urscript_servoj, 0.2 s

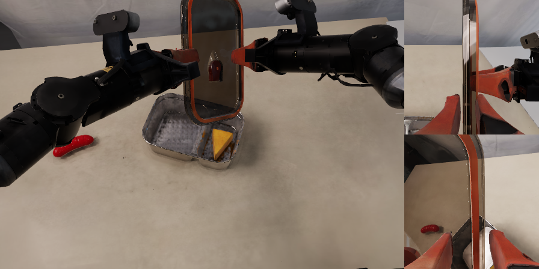R joints 2 94 -66 69 48 -55, 410 -159 257, 55 66 -50, 41 -74 -53, 35. L joints -37 91 -71 -70 14 39, 359 -46 321, 60 -73 -33, -53 -67 53, 14. Camera -14 -24 717, 50 -6 -86, -13 -99 0
servoj([0.0345, 1.6337, -1.1498, 1.2007, 0.8427, -0.9535]) # right
rq_move(166) # right
servoj([-0.6512, 1.5847, -1.2411, -1.2282, 0.2456, 0.6811]) # left
rq_move(219) # left

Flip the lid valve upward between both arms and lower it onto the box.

servoj([0.0183, 1.6197, -1.1583, 1.1870, 0.8823, -0.9412]) # right
rq_move(164) # right
servoj([-0.6547, 1.5849, -1.2446, -1.2196, 0.2340, 0.6760]) # left
rq_move(255) # left
